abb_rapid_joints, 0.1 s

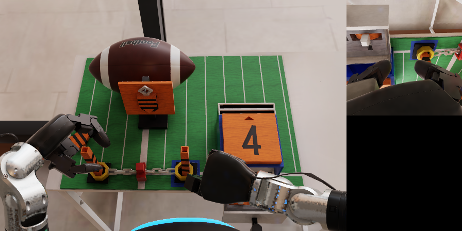R joints -46 -67 82 -26 -58 10 -15, 245 -56 99, 38 7 -92, 3 100 9, 35, tips -13 62 129, -14 105 126, -48 44 59. L joints -16 30 15 -26 26 36 -67, 269 150 196, -20 -77 -61, 98 -21 -4, 36, tips 10 64 125, 11 108 131, 47 44 55. Camera 3 -6 757, 52 3 -85, -3 -100 -5
T_ROB_R: MoveAbsJ [-45.5,-67.1,81.8,-26.3,-57.9,10.3,-14.9], vmax, fine, tool0;
T_ROB_R: g_MoveTo 34.9;
T_ROB_R: Set_thumb [-13.4,61.9,129.2];
T_ROB_R: Set_index [-14.2,105.3,126.3];
T_ROB_R: Set_middle [-48.2,43.9,59.0];
T_ROB_L: MoveAbsJ [-16.4,29.6,14.7,-26.5,25.9,35.7,-66.7], vmax, fine, tool0;
T_ROB_L: g_MoveTo 35.7;
T_ROB_L: Set_thumb [10.3,64.1,124.5];
T_ROB_L: Set_index [11.0,108.2,131.4];
T_ROB_L: Set_middle [47.4,44.3,54.9];

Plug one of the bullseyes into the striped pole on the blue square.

T_ROB_R: MoveAbsJ [-53.1,-70.0,80.7,-20.0,-43.2,-6.0,-14.2], vmax, fine, tool0;
T_ROB_R: g_MoveTo 40.4;
T_ROB_R: Set_thumb [-13.3,62.8,129.1];
T_ROB_R: Set_index [-13.9,104.4,126.1];
T_ROB_R: Set_middle [-48.2,43.9,58.9];
T_ROB_L: g_MoveTo 42.3;
T_ROB_L: Set_thumb [10.2,64.4,124.5];
